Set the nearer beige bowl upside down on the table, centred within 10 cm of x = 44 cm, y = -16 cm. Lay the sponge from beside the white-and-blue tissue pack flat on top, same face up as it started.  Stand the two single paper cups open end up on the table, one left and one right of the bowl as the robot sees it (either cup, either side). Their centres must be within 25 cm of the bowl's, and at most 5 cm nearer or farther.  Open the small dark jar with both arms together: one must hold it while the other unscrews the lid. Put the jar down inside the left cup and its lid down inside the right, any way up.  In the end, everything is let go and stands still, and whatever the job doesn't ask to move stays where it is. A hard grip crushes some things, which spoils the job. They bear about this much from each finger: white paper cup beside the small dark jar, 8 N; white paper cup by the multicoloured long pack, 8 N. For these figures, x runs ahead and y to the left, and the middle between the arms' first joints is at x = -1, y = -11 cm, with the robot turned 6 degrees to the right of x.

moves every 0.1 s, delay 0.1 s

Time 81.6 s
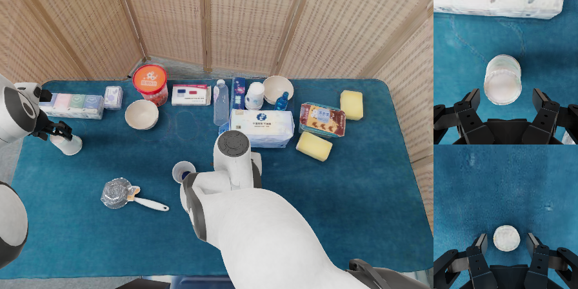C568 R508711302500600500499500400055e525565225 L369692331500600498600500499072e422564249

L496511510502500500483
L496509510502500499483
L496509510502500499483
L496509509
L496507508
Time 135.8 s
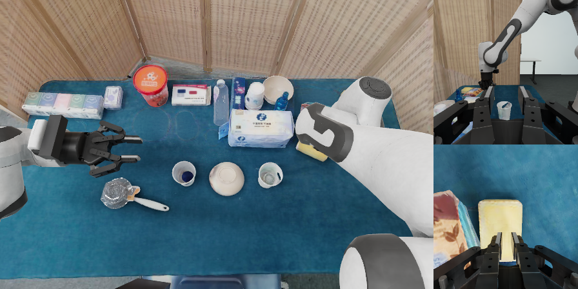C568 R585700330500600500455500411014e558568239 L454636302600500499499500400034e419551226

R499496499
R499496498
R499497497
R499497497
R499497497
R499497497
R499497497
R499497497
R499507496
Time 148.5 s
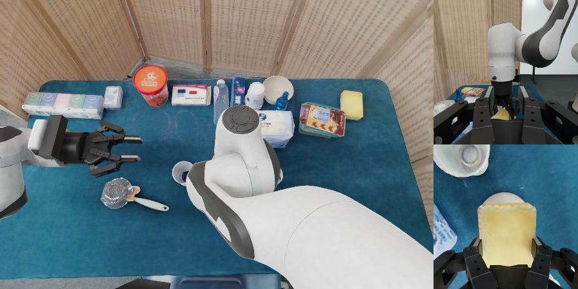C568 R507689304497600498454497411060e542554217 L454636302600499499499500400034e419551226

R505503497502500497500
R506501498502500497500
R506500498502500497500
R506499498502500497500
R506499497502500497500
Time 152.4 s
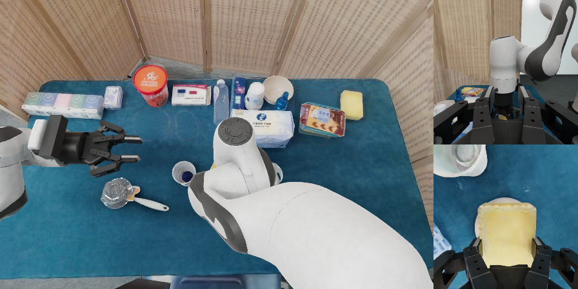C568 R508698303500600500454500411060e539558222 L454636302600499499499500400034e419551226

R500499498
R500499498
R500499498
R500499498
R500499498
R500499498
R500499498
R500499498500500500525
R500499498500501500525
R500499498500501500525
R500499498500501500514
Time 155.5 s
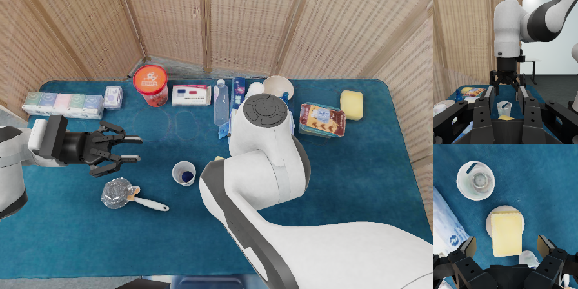C568 R518670299498600500451499413085e550548202 L454636302600499499499500400034e419551226

R541495490500496497500
R542493490501496497500
R548490489501496497500
R541491492501496497500
R544489490501496496500
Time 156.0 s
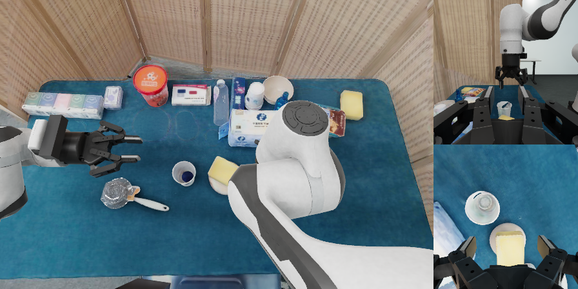C568 R531668295497600499451498413085e555546195 L454636302600499499499500400034e419551226

R546488489501496496500
R548488489501496496500
R542489491501497496500
R539490492501497496500
R534491493501497496500
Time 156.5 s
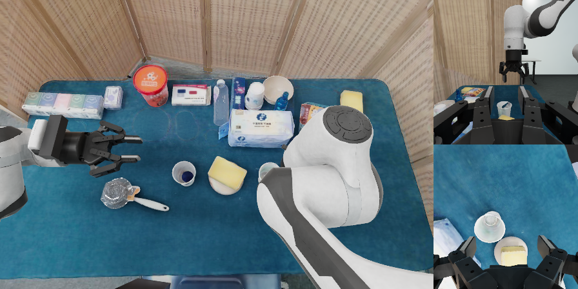C568 R544665291497600499451498413085e559545188 L454636302600499499499500400034e419551226

R532493494501496496500
R530493495501496496500
R528494496501496496500
R525494497501496496500
R523495497500496495500
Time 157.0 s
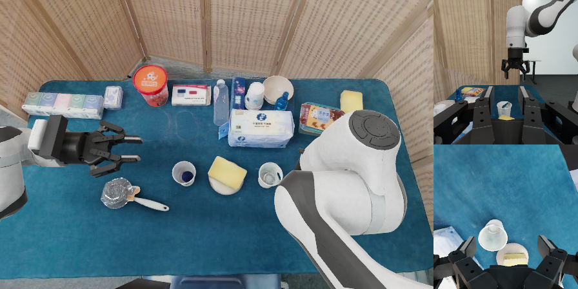C568 R551663288496600500451498413085e561545183 L454636302600499499499500400034e419551226

R523495498500497495500
R523495498500497495500
R523495498501497496500
R520496499501496496500
R518496499501496496500
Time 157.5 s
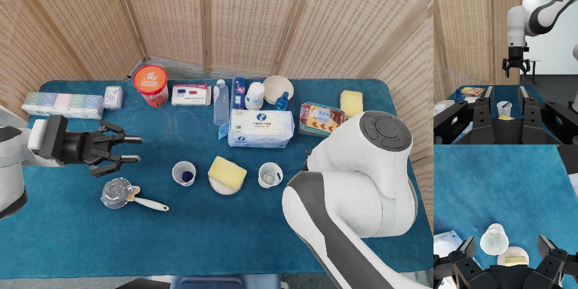C568 R554662287496600499451498413085e562545182 L454636302600499499499500400034e419551226

R515497500501496496500
R514497501500497496500
R514497501500497495500
R514497501500497495500
R512497502501497496500
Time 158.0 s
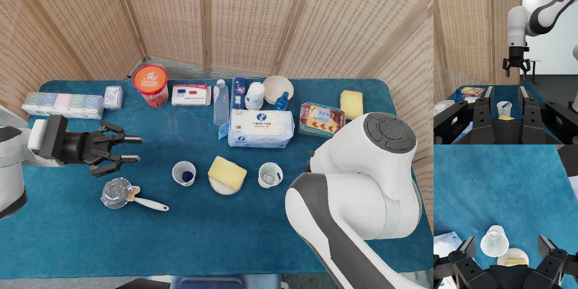C568 R555662287498600499452498412085e562545181 L454636302600499499499500400034e419551226

R508497502
R504498501
hold
hold
hold
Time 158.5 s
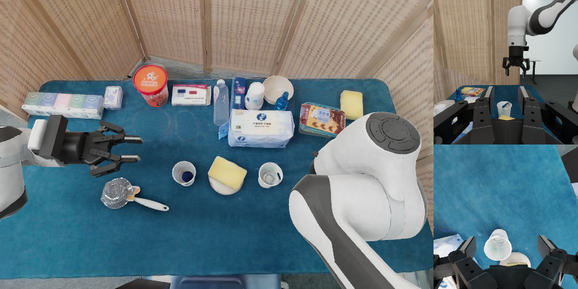C568 R558661287500600500454500411085e563545180 L454636302600499499499500400034e419551226

hold
hold
hold
hold
hold
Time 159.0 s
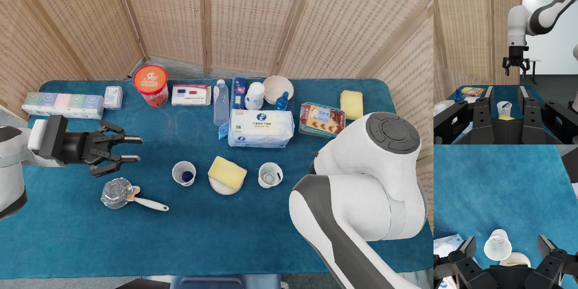C568 R558661287500600500454501411085e563545180 L454636302600499499499500400034e419551226

hold
hold
hold
hold
hold
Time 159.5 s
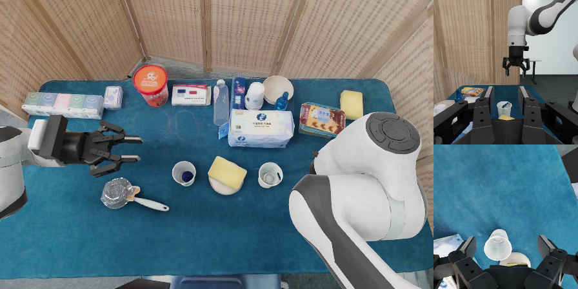C568 R558661287500600500454501411085e563545180 L454636302600499499499500400034e419551226

hold
hold
hold
hold
hold
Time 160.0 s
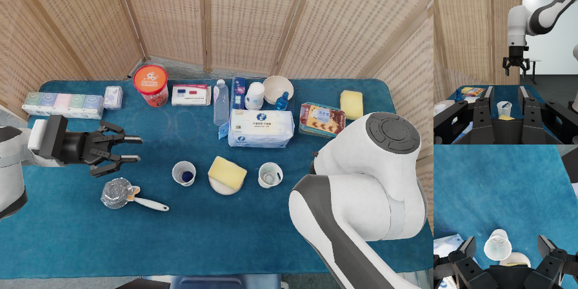C568 R558661287500600500454501411085e563545180 L454636302600499499499500400034e419551226

done
